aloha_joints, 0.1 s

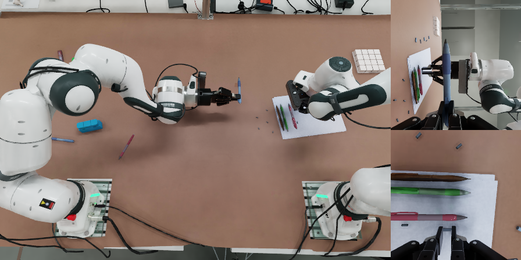R joints -15 13 25 -150 -20 162 -72, 417 -425 28, 0 0 -100, 99 17 0, 16. L joints -17 50 -29 -105 -117 124 77, 410 -126 142, -1 -100 0, 0 0 100, 10. Camera -38 56 1038, 32 0 -95, 0 -100 0
[-0.303, 0.870, -0.514, -1.838, -2.047, 2.156, 1.344, 0.11, -0.268, 0.231, 0.443, -2.617, -0.341, 2.828, -1.254, 0.18]

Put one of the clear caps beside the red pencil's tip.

[-0.299, 0.857, -0.515, -1.850, -2.042, 2.157, 1.340, 0.00, -0.261, 0.239, 0.435, -2.623, -0.355, 2.838, -1.241, 0.00]
